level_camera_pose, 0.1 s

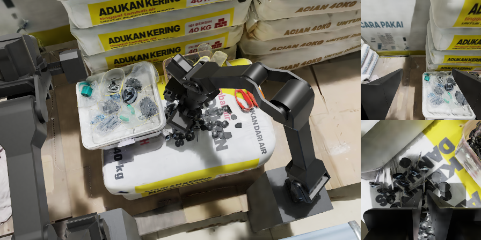R 19 994 417, -21 98 3, 46 7 88, 8. L -292 648 383, -20 62 76, 97 0 25, 86. Camera 1025, 0 93 36, 100 0 0
R505749354479598503546507588008 L427662346480562576597500525086

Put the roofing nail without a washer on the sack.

R505749354480598503546507588008
